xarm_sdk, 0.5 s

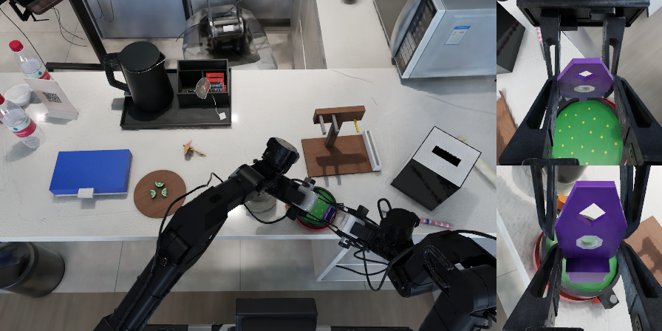R 315 -170 99, 62 69 -37, 78 -47 41, 42. L 314 -150 124, -32 -86 -40, -78 47 -41, 42. Camera 2 28 918, 48 1 -88, 1 -100 0
right.set_servo_cartesian([315.0, -169.7, 99.4, 131.6, -56.3, 101.9])
right.set_gripper_position(351)
left.set_servo_cartesian([313.5, -150.3, 124.1, -133.9, -55.2, -161.9])
left.set_gripper_position(350)

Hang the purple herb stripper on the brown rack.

right.set_servo_cartesian([314.0, -169.1, 99.1, 131.7, -56.3, 101.8])
right.set_gripper_position(0)
left.set_servo_cartesian([314.2, -149.6, 124.1, -133.7, -54.9, -161.9])
left.set_gripper_position(470)
